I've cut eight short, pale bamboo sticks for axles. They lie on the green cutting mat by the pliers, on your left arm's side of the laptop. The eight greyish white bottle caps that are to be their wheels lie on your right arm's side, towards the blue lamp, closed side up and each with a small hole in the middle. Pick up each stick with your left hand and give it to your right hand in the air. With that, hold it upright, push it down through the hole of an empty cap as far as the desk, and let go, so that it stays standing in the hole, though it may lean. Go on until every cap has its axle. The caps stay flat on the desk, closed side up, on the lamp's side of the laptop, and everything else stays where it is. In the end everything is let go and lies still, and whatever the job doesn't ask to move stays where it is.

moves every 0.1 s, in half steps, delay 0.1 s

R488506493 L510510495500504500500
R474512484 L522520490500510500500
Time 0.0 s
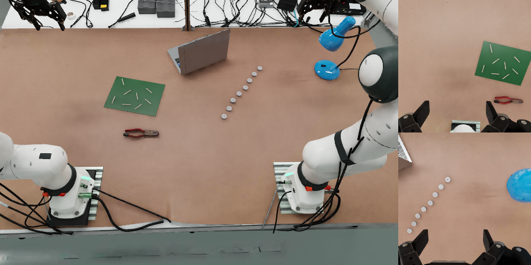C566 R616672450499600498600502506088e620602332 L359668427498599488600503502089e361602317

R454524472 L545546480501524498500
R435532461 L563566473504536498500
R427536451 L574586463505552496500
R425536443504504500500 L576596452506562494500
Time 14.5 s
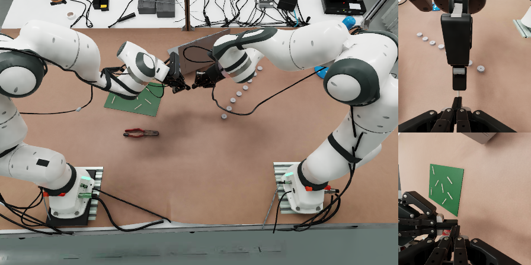C566 R495728408429571499571571501004e598609341 L491733409571571501502500400016e381616345

L500500500500500500505
R514490499 L488488500
R528480500 L477478500
R558472516500500496496 L445474497499496506500
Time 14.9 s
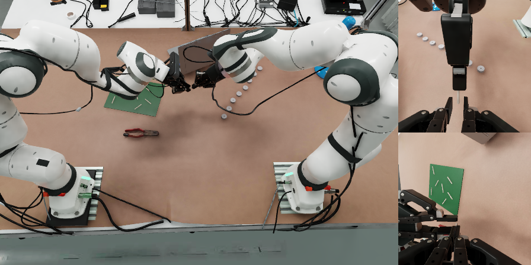C566 R495728409429571499571571501004e599609340 L491733410571571501502500400022e381616344

R588466528501500491496 L415470493495490511500
R625470548498498480496 L388480484492482521500
R652478562497498470496 L371490470488478528500
R662490573495500462496 L364502462485472536500
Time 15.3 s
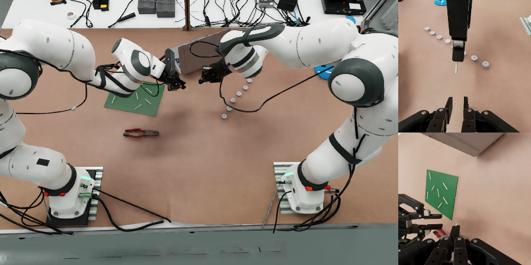C566 R512725419436577501577563503004e603607339 L479732412564577506512497401022e379612339

R664500576495500455496 L365510460483468539500
R659512578493502449496 L368518459481464542500
R653516583495502446496 L372522460480462544500
R646522591495502446496 L376526462480460544500
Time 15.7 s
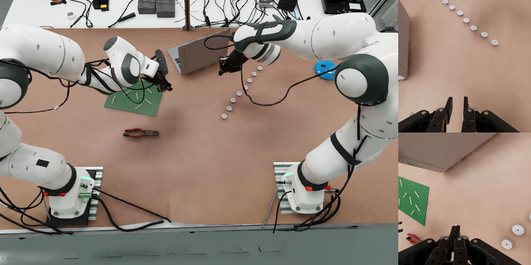C566 R536727431458591501591542504004e606606340 L462736410544589508532493405022e378608332

R644528599495502446496 L375530464480458544500
R642540605495504446496 L376532465481460542500
R643550611495504446496 L378534466481460542500
R644558613497504451496 L380536467482462541500
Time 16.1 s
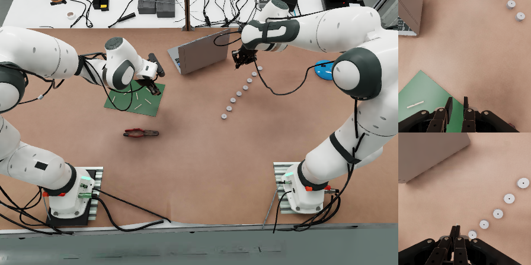C566 R558731445483598501598517504004e607610346 L446743408522597507552494415022e377607330

R643562615496504456496 L383538469483464539500
R641570614496504467496 L388542469484468535500
R640574613496504476496 L391548471486472531500
R631580603495504485496 L397560473489482522500
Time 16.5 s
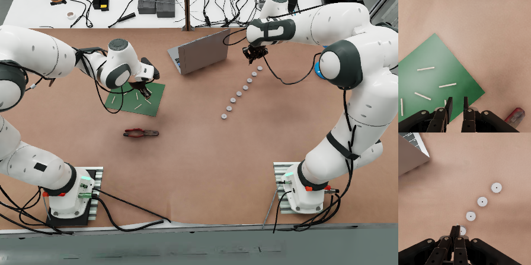C566 R577740459496600501600504502004e606617357 L431749406505600503566499425022e376608331

R623582594497500489496 L403570474492488514500
R597580575496500491496 L417576475493494508500
R571576560498500492496 L428576480
R544562543499498495496 L449564483
